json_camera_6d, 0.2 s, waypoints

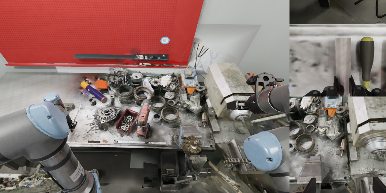R 404 50 660, 2 20 98, 100 3 -3, 87. L -498 227 1032, -1 71 70, -100 -2 0, 19. Camera 959, 1 -67 -74
{"right": {"position": [0.404, 0.050, 0.660], "rotation": [0.035, -0.979, 0.198, 0.999, 0.029, -0.031], "gripper": 0.087}, "left": {"position": [-0.498, 0.227, 1.032], "rotation": [-0.011, 0.704, -0.710, -1.000, -0.018, -0.002], "gripper": 0.019}}

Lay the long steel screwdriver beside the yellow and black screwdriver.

{"right": {"position": [0.404, 0.050, 0.660], "rotation": [0.035, -0.980, 0.198, 0.999, 0.029, -0.031], "gripper": 0.087}, "left": {"position": [-0.498, 0.236, 1.044], "rotation": [-0.012, 0.704, -0.710, -1.000, -0.018, -0.001], "gripper": 0.000}}
